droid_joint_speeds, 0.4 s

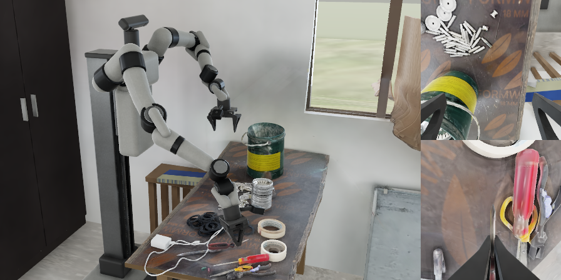R joints -36 24 -35 -46 -3 38 -34, 536 -347 64, 24 -6 -97, 62 -76 20, 3. L joints -55 74 -74 -142 -7 58 -57, 313 181 270, 5 0 -100, -100 1 -5, 89. Camera 908 -1658 924, -32 88 -34, 94 34 0

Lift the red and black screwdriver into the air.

[0.01, 0.00, 0.01, 0.00, -0.01, 0.00, 0.00, 1.00, 0.00, 0.00, 0.00, 0.00, 0.00, 0.00, 0.00, 0.01]
